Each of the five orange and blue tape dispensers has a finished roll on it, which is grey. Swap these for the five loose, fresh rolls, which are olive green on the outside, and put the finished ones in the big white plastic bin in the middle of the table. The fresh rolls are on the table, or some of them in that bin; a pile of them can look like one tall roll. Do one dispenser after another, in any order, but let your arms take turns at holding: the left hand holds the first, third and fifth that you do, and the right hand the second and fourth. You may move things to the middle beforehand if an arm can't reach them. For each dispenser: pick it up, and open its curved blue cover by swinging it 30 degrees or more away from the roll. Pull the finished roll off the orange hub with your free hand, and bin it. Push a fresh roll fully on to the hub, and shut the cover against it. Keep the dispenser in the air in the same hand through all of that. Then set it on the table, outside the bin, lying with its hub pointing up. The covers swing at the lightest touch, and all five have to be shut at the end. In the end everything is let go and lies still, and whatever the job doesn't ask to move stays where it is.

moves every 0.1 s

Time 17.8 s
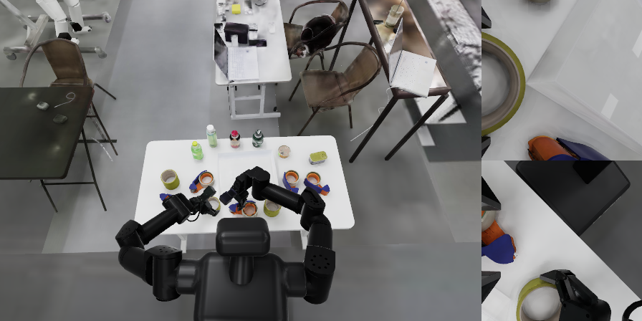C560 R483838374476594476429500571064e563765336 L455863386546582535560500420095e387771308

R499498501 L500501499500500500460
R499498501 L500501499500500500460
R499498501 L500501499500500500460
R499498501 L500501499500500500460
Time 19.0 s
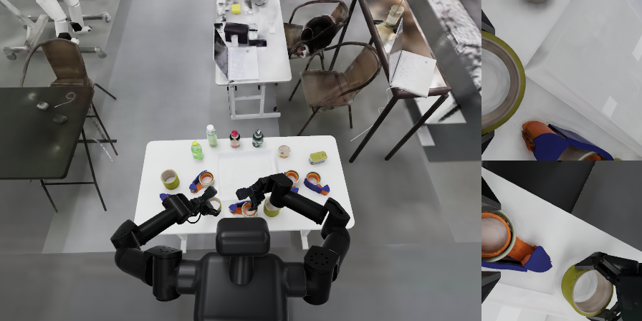C560 R501836375457590487462495592064e586768324 L457856382544582536563500423090e384769306

R531501496498519506500 L507482493500497500490
R531501497498519506500 L508482493501497499490
R531500496498518506500 L509484493500497499490
R532500496499518505500 L510486494500497500490
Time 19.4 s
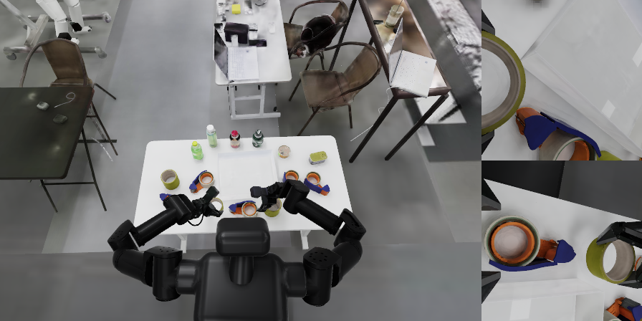C560 R512836375448586497486495599064e596769314 L460851379543582538567499425090e383768305

R532500497499518505500 L513487497
R531501496498518505500 L517488497500498499490
R532501497498519505500 L519490499500497499490e510511500
R531501497498519505500e515501468 L520490500501497500490
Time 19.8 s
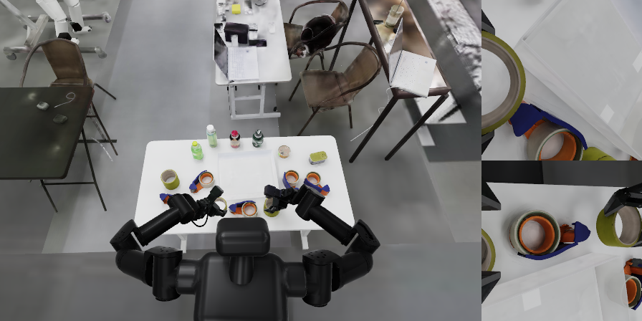C560 R526835375442581512517497599064e606768301 L466846378540582540570500429090e385771306

R531501498498519504500e512501470 L522491499501497499490
R529502499499519504500 L523491500500497499490
R528502501499519502500 L521492501500497499490
R527502502499519500500 L522491502500498499490
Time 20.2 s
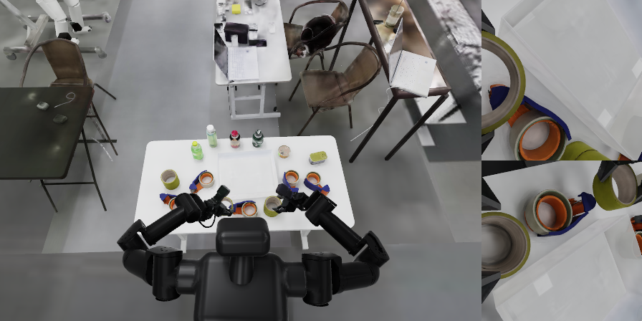C560 R537835376445579528544500590064e610768291 L474844378538582541573500432090e391776307

R525501503500519500500 L521491502500497499490
R524501503500519500500 L522490503501497499490
R525502503499519500500 L521492502501497499490
R524501504499519500500 L521492501500497499490
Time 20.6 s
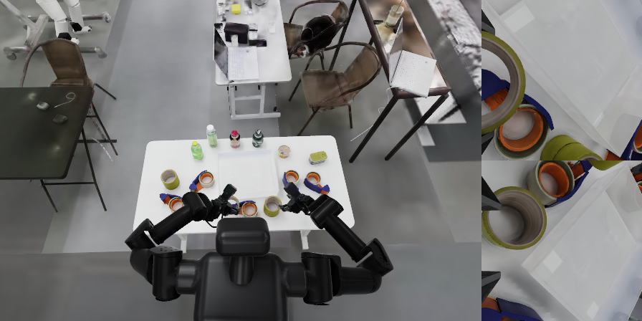C560 R548835379455579542568500573064e611769285 L482841378537582544577500436090e397780309

R524501504500519500500 L520492501500497500490
R523501504500519501500 L521492502500497500490
R524501504499519501500 L521492502500497499490
R524501504500519501500 L521491502501497499490
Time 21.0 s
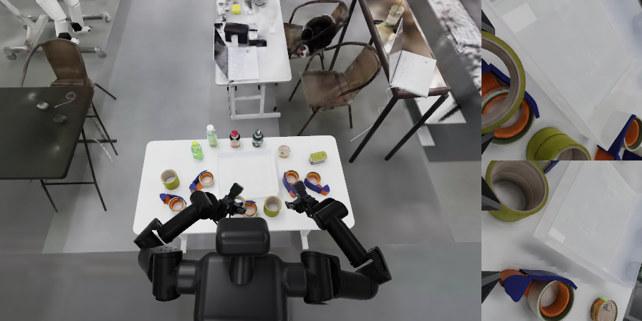C560 R557835381467579551584500555064e609772280 L489839378535582545579500439090e404783311

R524501505500519500500 L521491502501497499490
R524502503499519500500 L522492501500497499490
R524500505500519501500 L521492501
R525501505500520501500e476522491 L521492501500497499490
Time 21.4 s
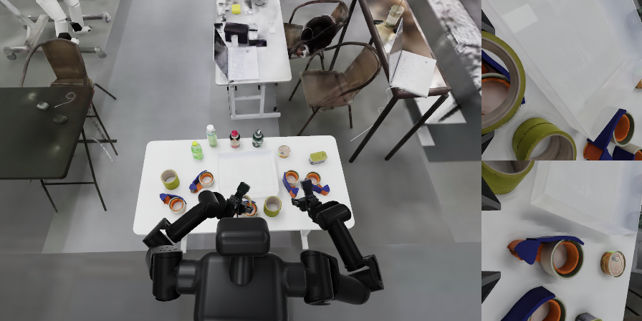C560 R569835384485579560597499526064e602780276 L497836379532582547582500443090e412786312

R525502504500520501500e473523494 L520491502500496499490
R523502504500520501500 L521492501500497499490
R523502505499520502500 L521493501500497499490
R520502506499519503500 L521492501
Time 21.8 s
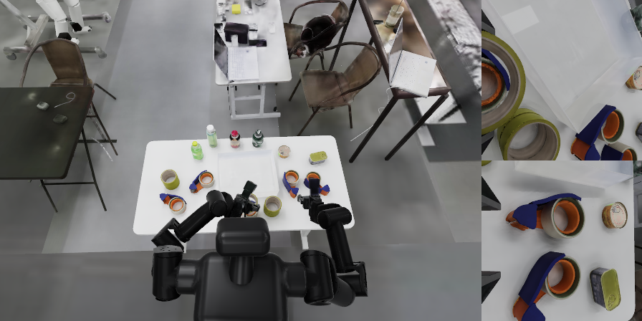C560 R578836386502579561600500497064e591788275 L505834379530582548585500447090e421789313

R519501509499519502500 L521492501500497500490
R517501509498519503500 L520493502500497500490
R515501510498520504500 L522495501500497499490
R515501511498520504500 L520497502501497499490
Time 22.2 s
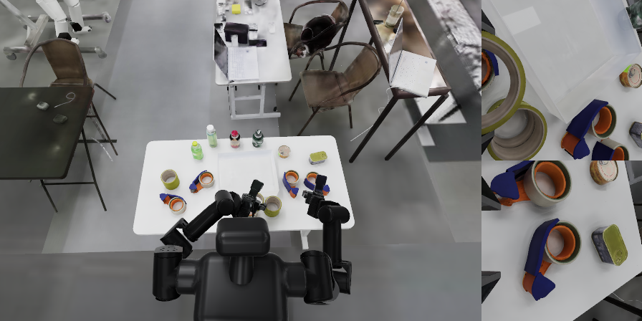C560 R586836389516582556595502469064e580794281 L513832380528582550587500451090e429790314

R513502510498519504500e483504519 L521499501500497499490e513496509
R514501510498519504500e489501519 L520500502500497500490e512494512
R516502509497519503500 L520501505501498501490
R513502510498519504500 L521501504501498500490
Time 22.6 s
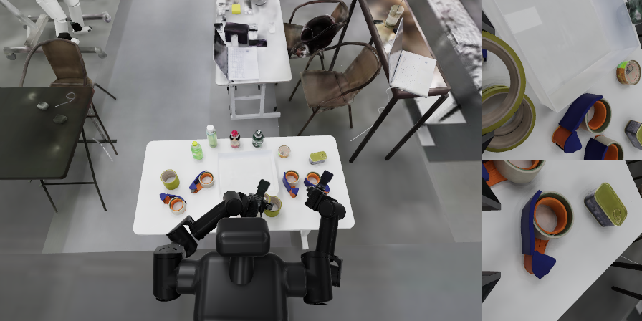C560 R593837392527584546583504444064e573795289 L521833380526582551589500455090e435788317

R513502511498519504500 L521502502500497500490
R515502510498519504500e495496520 L521502502500497500490e514494510
R514501510498519504500e499495519 L521503503500497499490e512492512
R515503508497518502500 L518503505501498500490
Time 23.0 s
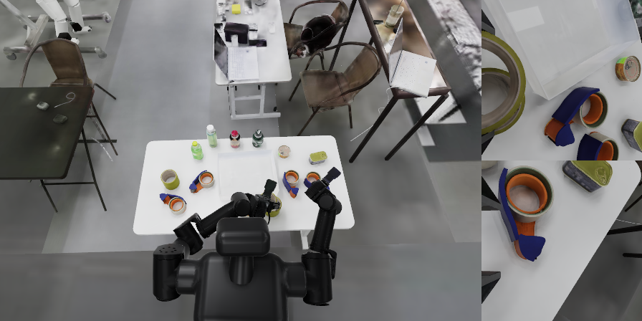C560 R599838396535587534563505423064e569794297 L529835381524582552591499459090e441787319

R512502510498518503500 L517504503501498500490
R514502510498519504500 L517504502501498500490
R514502510498519504500e500490524 L513505501e508492510
R513503509497519503500e503488523 L510506501500499500490e504491512
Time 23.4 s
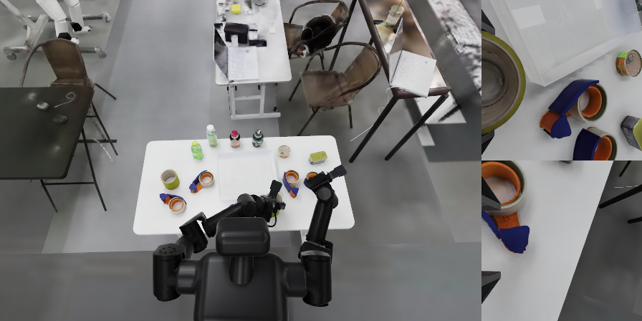C560 R605840399538590520538505408064e566791306 L535838381523582552592499462090e446785321

R512505508497518502500 L503506505
R509505509498516503500 L502505503
R505504507498510503500 L503502501
R505504505498508502500 L502501501e498494508
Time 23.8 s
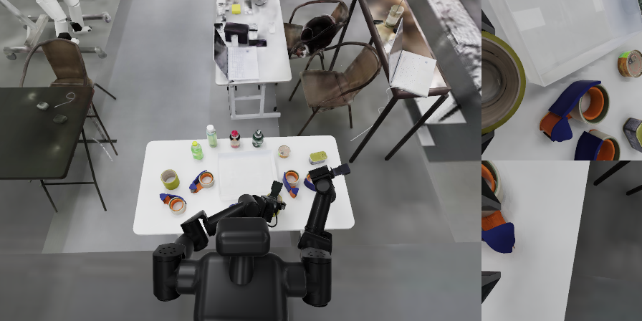C560 R609841402539592511521502402064e565786314 L535840382522582553593500462090e446784322

R505505503499509501500 L501501501e496493510
R503505503499509501500e506491510 L498500504
R502504504499508501500e508490510 L498501504
R504501502498503500500 L499500502
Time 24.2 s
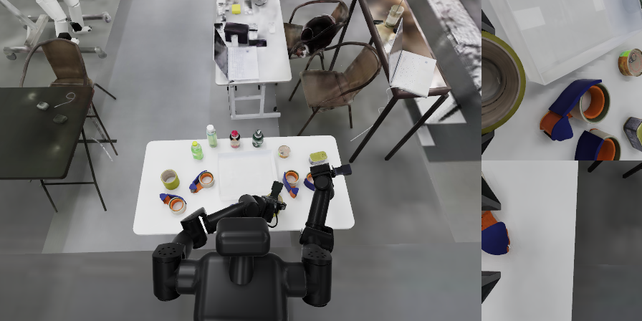C560 R611844403538592504508501400064e567782319 L536841382522582553592500462090e446782325

R502502503499504501500 L500500502
R504504502499507501500 L500500502e497494508
R503502502499505501500 Le496493509
R500500502 L498499504501500501518
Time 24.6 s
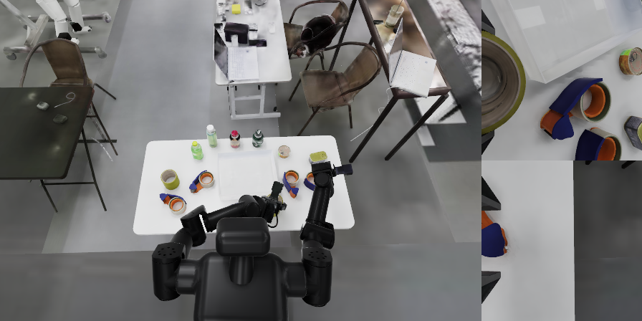C560 R612844404537593500501500400064e567780322 L536841382522582553592500462091e445781326

L498499503501499500518
L499500501500500500516
L500500499500500500506
hold
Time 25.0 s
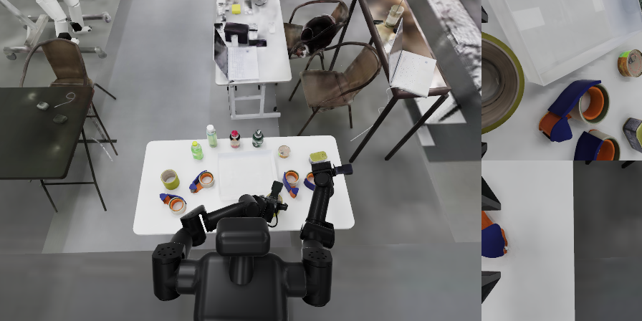C560 R612844404537593500501500400064e567779322 L536841382522582553593500462107e445781326

hold
hold
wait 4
R501508500 L500495499
R502515500 L499489498
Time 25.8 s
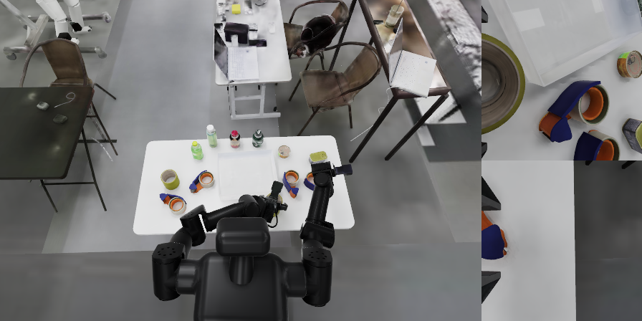C560 R612847404537593501501500400064e568779323 L535840382521582553593500463107e444781327

R503522499 L498481497
R504525499 L498476496
R504526499 L498474496
R504524499 L498474496e492491510
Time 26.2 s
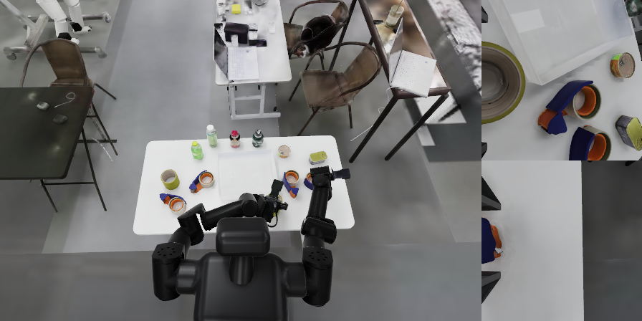C560 R613856404537593501501500400064e568775326 L535832380521582553593500463107e443780327

R503515499 L498479498e492490512
R502508500 L498483500
R502503500500500499460 L499492500
R502499500500500499460e502501499 L501498500
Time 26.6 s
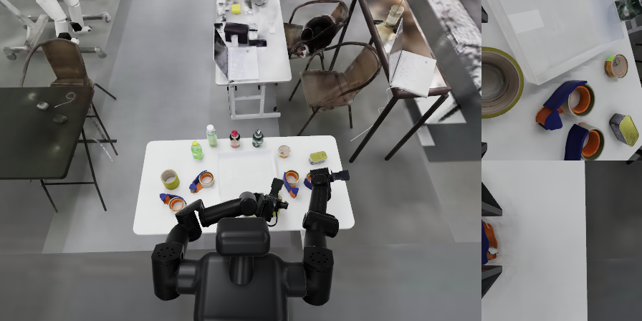C560 R613861404537593500501500400052e570770331 L534825379521582553593500463107e440778330

R502499500500499499460
R502500498499499499460
R502501498499500500460
R502501498500500500460
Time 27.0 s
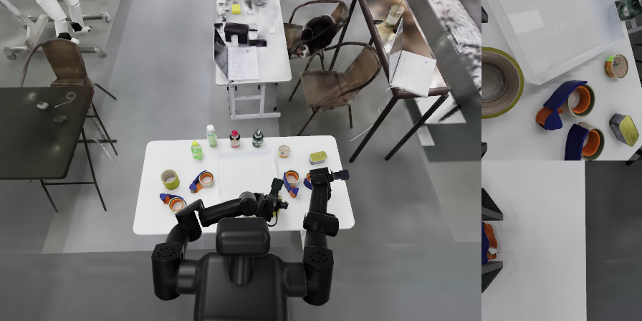C560 R614861404537593501502500400044e570770330 L534825379521582553593500463107e440778331

R502495498e500511491 L495497500500501500500
R501490498 L490495500
R499486496500502500490 L480493500500503500500
R498484492500503500490 L474492499500504500500e469490508
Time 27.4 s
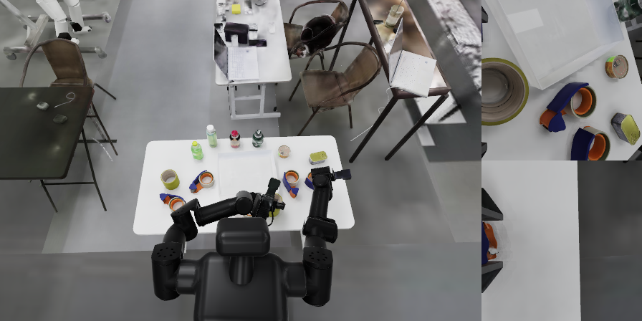C560 R614856402538593499499499400044e569776325 L529823378524582552591500459107e434777331

R496488484501506500490 L469493501500504500500e464489508
R496492477501508500490 L466494501501505501500
R494497471500510500490 L465498499500505501460
R494499468500511500490e498521471 L465499499500505500460
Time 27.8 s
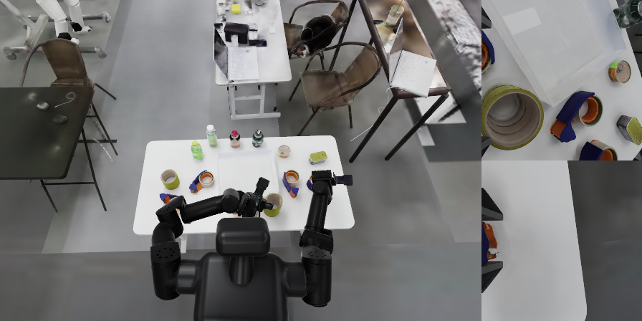C560 R613852392537593494486500401044e566785315 L516822377527582550588500452091e420773332

R493500468501511501490e499519471 L464500500500505500465
R496500467500510499490 L464500500500504500484
R494503471500510500490 L464500499500504501500
R494506474500509500490 L464500498500504501500
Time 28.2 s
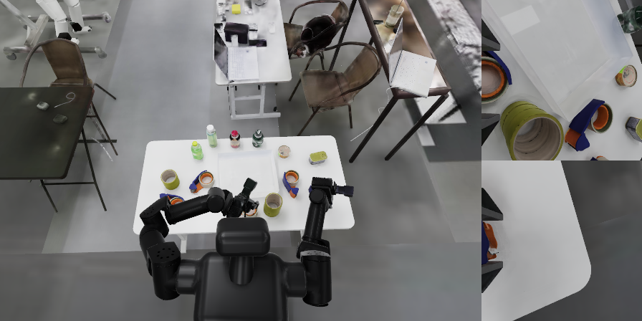C560 R612852380537592489471500404044e563791306 L503822376531583547584499446066e406769329

R494512483500506501490 L464500499500504500500
R496516489500504501490 L465501500501505500500
R498515495 L468506499501505501500
R498515498 L471510499500504501500
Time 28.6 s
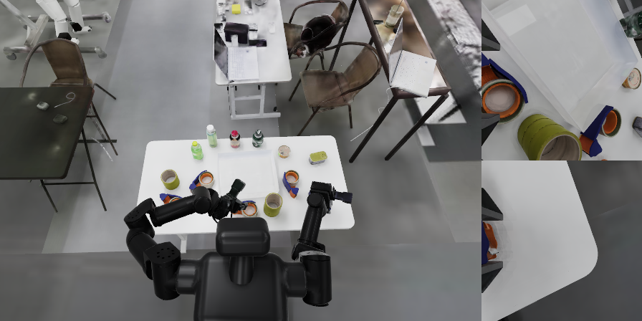C560 R611857376536593487466500406044e559793304 L491822376534582546580500440066e395765325

R498510500e511499498 L477519498499504501500
R499505502e513499498 L481527497499505501500
R502501501 L485532496499505501500
L487530497499503501500
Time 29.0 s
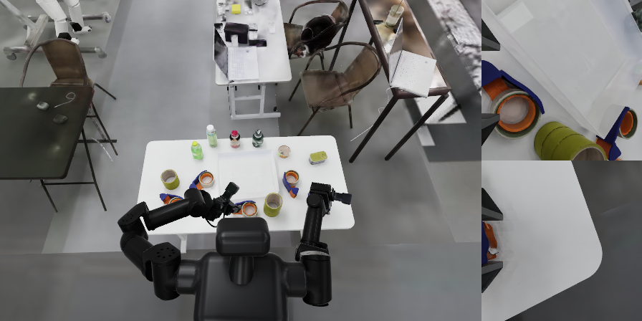C560 R611860376535593487466500406044e563792304 L484832375538582543575500434066e390764321

L491522496
L493518496499502501500
Re510499497 L494516497
Re512499496 L494514498499502500500
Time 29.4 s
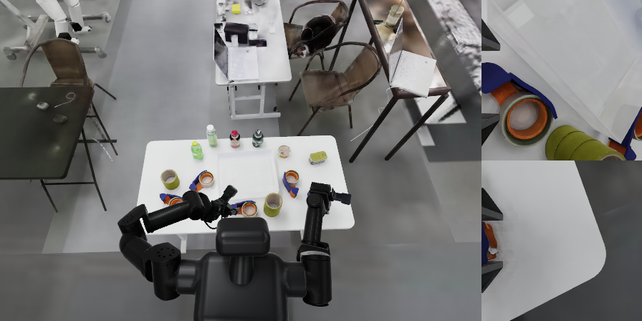C560 R610861376534593488465500406044e564792304 L481838375538583542574500432066e389765319

R502499499 L495512498
L495510499e500505495
L497510498500501500500
L498509497
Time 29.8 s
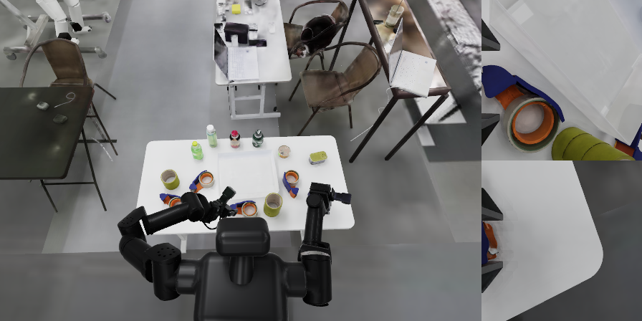C560 R610860376535593487466500406044e565792303 L480842375539582541572500431066e389766318

Re511499497 L498508498499501500500
Re511498497 L497508498
R502499500500499499517 L498505499
R499501500500500501517 L500503498
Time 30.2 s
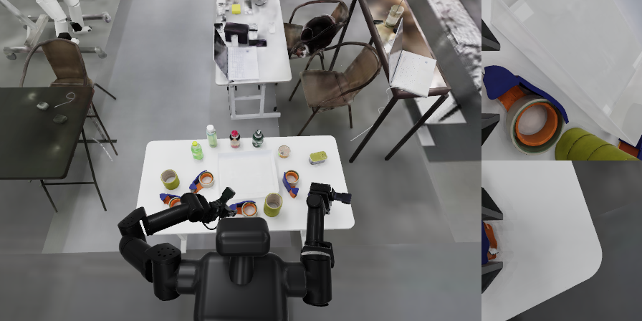C560 R611860376536592487466500406050e567792303 L479844375540583540572500430066e389766317

R499500500500500501515 L500502498
R499500500500500501505 L499502498
L500501499
hold
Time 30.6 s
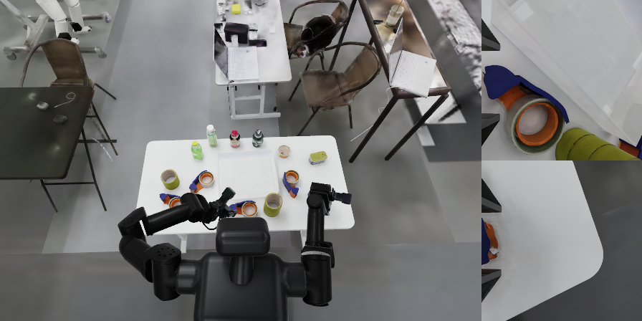C560 R610860376535593487466500406060e568792303 L479844375540583540572499430066e389766317

hold
hold
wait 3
L501507501
L502514502
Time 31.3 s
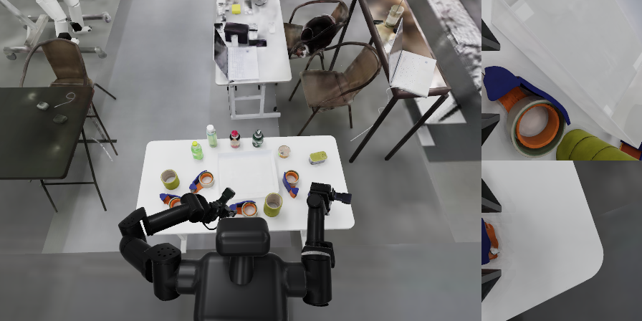C560 R610860376535593487466500406060e568792303 L479846375539583540572500430066e389767317

L503522501500501500500
L504526502500502500500
L504527501
Re508498499 L505525502500501500500
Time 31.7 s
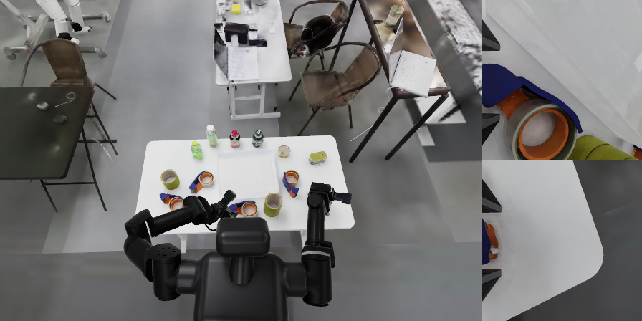C560 R610860376534593487466500406060e568792303 L480856376540583540570500429066e393770318

Re509498499 L504518501
R502500500 L503511500
L502504500500501500460
L502501500500501500460
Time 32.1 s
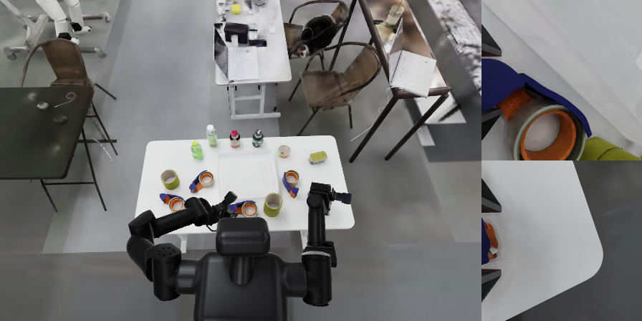C560 R610860376535593487466500406060e570791303 L481861376540583539570500428049e395772318

L501499501500500500460
L501499501500500500460
L501499501500500500460
L501499501500500500460
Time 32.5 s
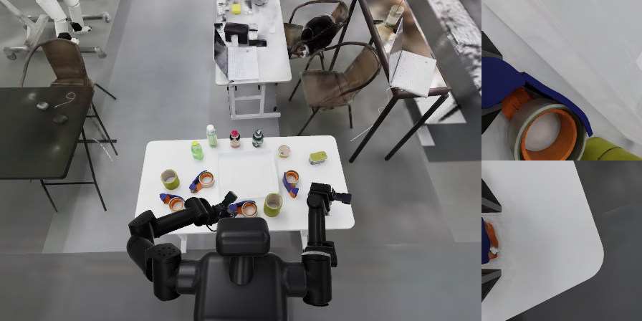C560 R610861376535593487466499406060e570792302 L481861376540583539570500428043e395772318

R500494501502498500500 L501495501
R499487502505495499500 L501491500
R498479500508492498500 L501485501
R496475499509490498500 L500481503
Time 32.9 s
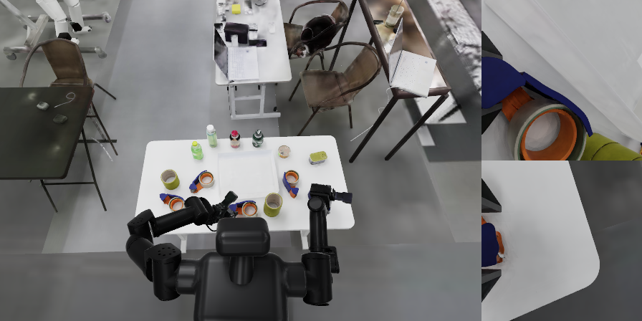C560 R609854378537593499475509404060e573793295 L481858375540584538570499428043e394771318

R494473499509488498500 L500476504
R492473499510487498500e517502466 L500473504
R485478498508485497500e516500468 L500472504
R479484497505483496500 L500472504500499499490
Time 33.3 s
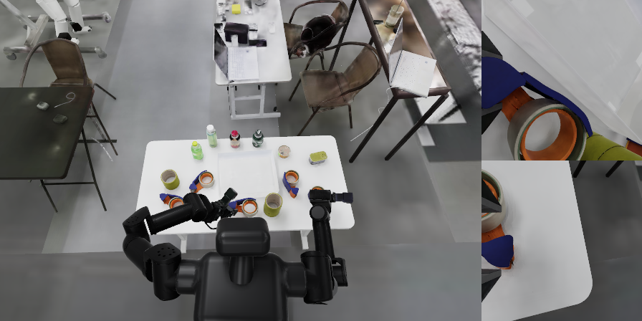C560 R605843378538591518495522403060e578794283 L481848375540584538570499428043e392768319

R472490498503482496540 L500474505498498497490
R472492498502481495540 L499476507497498497490
R470493499502481495535 L498479508494497496490
R471492498502481496516 L499479509492496494490e499496502
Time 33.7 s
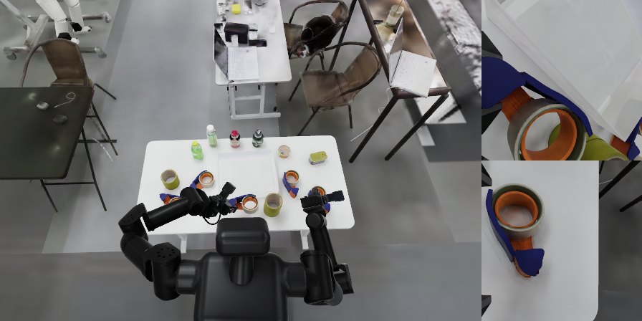C560 R593839378537587532523525406103e582793275 L481840376543584532572489431043e390765320

R470492498502481496506 L497481511491496494490e500497502
R471492498502481495500 L498483510490495494490
R470493499502481495500 L499484509490495494490
R470492499503482495500 L500482511490495493490
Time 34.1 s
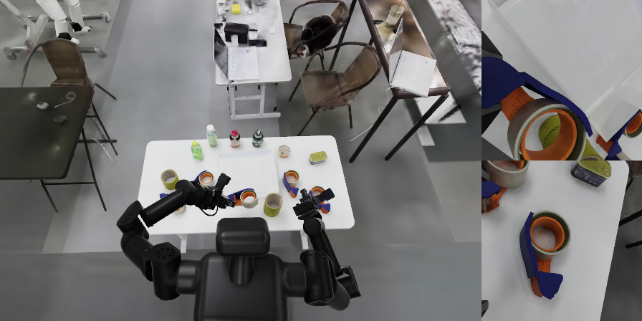C560 R581835378532583545549527417106e586791270 L480834378549584521574472439043e390763322

R470492499503481496500 L499482511490495493490
R469493498502481496500 L499482511490495493490
R471492498502482495500e508495495 L500482510490495493490
R470492499502481495500 L499483510490495494490
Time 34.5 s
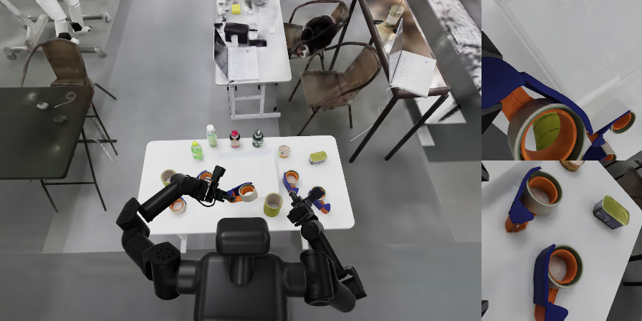C560 R569832378523580556571526434106e591788269 L480827381557582511574455451043e391761325

R470491499502481496500 L499483510490495494490
R471491499503481495500 L500483510491495493490
R470490500503481495500 L500485509494496493490
R470490500503482495500 L499487507496496493490
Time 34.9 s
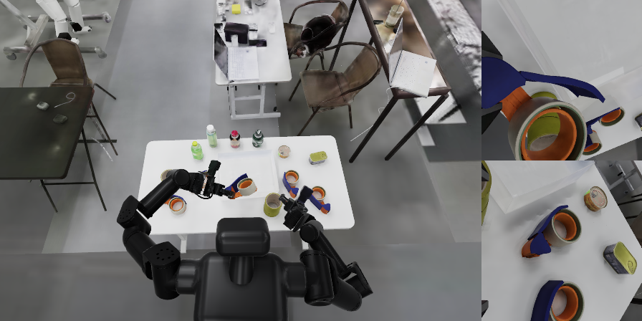C560 R556829378512576564588522457106e595785270 L480822383564577505572442461043e392759326

R470489501503482496500 L498490505500496492490
R470490501503481496500 L496494505503496492490
R470489502503481495500 L495498500506496492490
R470489501503481495500 L496499499509496492490
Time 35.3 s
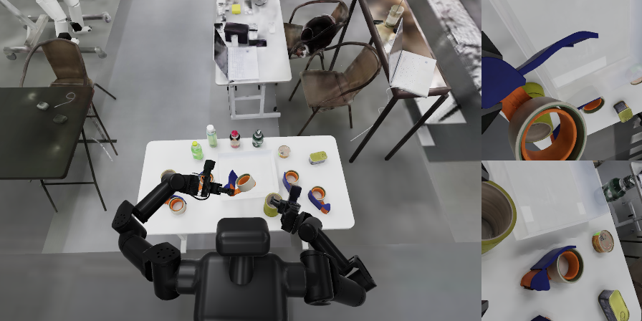C560 R544825378498573568597518484106e599783274 L479819386572568514567437461043e387760321

R470488501504481496500 L495501496509497493490
R471489501504482495500 L496503495509497495490
R471489501503482495500 L496504495509496499490
R470488502503481496500 L496506493508497501490
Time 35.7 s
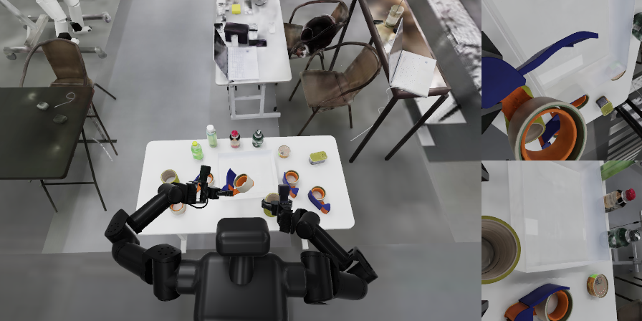C560 R532822377484571568599512511106e600781281 L478820385574561527566440455043e382762313

R471488503504481495500 L496507492508497505490
R470488502504482495500 L496508492508497508490
R469488501503482496500 L498508491507498510490
R469488502503481496500 L498509491507497511490
